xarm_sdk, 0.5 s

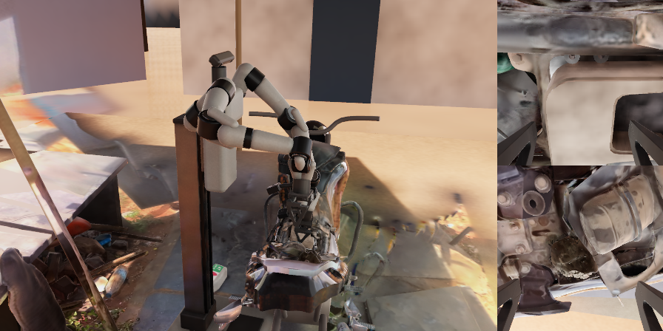R 435 -363 1021, 0 -17 -99, 0 99 -17, 89. L 387 -25 775, -14 12 -98, -13 98 14, 71. Base. Camera 664 -1638 1674, -28 90 -34, 95 30 0
right.set_servo_cartesian([435.3, -363.4, 1020.8, -170.2, -0.1, -179.8])
right.set_gripper_position(843)
left.set_servo_cartesian([386.7, -24.7, 775.5, 171.8, -7.1, -171.6])
left.set_gripper_position(673)
base.move(0.0, 0.0, 0.0)

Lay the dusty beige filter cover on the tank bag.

right.set_servo_cartesian([435.2, -363.5, 1020.8, -170.2, -0.1, -179.8])
right.set_gripper_position(849)
left.set_servo_cartesian([384.1, -24.2, 766.4, 171.7, -7.2, -171.6])
left.set_gripper_position(317)
base.move(-0.1, 0.0, 0.0)
